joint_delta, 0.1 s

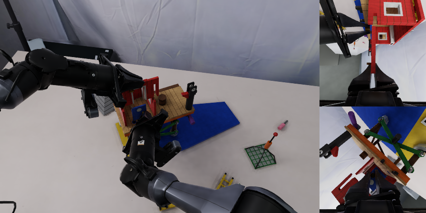R joints 62 115 -68 83 -47 77, 369 47 168, 92 15 -35, -37 60 -71, 12. L joints -12 94 -74 -61 47 -102, 389 69 287, 45 -74 -50, 86 52 0, 5. Camera -16 -55 734, 60 10 -79, 16 -99 0

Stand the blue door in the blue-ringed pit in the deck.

R502514495492489526488 L500500500500500500495
